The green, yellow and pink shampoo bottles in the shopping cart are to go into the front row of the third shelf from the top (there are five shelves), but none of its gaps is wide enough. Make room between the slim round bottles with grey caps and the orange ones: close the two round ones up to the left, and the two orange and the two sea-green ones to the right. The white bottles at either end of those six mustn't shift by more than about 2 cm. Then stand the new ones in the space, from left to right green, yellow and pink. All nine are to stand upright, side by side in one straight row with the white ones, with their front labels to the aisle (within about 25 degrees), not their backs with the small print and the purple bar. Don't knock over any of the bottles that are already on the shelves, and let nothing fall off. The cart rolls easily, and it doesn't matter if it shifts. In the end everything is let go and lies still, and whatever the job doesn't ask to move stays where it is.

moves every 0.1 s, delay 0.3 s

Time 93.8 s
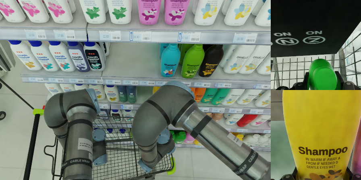C559 R529753392504538593600501495070 L417835333468595500493498600045

R501503499500500500506 L503484499
R501503499 L503479500
R501502494 L503476502
R500501489 L503475502
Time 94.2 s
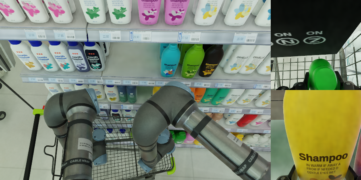C559 R529754392504538592600501495077 L417834332468595499493499600044

R500500484 L503474502
R499500481 L503475502
R499500484 L503480502
R499499485 L503481502
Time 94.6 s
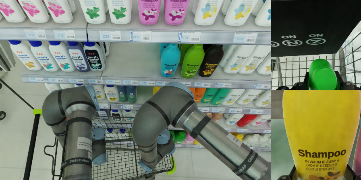C559 R529755390504538592600501495077 L418828332469595499493499600044

R499498485 L503482502
R499497486 L502483502
R499494485 L502481502
R499492484 L502479502
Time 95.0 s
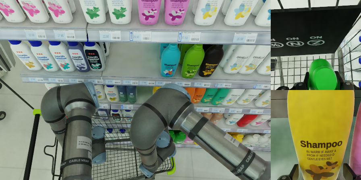C559 R529755387504538592600501495077 L418824332469595499493499600044

R499489484 L503477502
R498487484 L503476502
R498486483 L503475502
R498485483 L503475502
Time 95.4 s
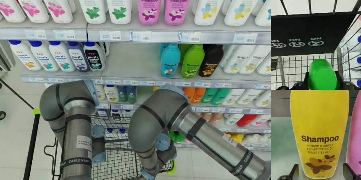C559 R529754383504538592600501495077 L419820332469595499493499600044

R498488487 L503480502
R498491491 L502486502
R499494495 L501491502
R499496498 L501495502
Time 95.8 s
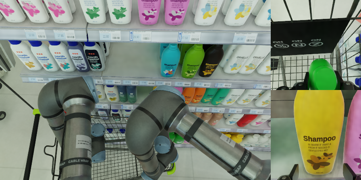C559 R529751379504538592600501495077 L419814332469595499493499600044

R499497499 L501497502
R499498501 L501498502
hold
hold
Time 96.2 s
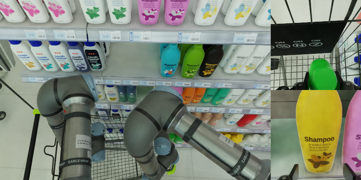C559 R529750378504538592600501495077 L420812332469595499493499600044

hold
hold
hold
hold
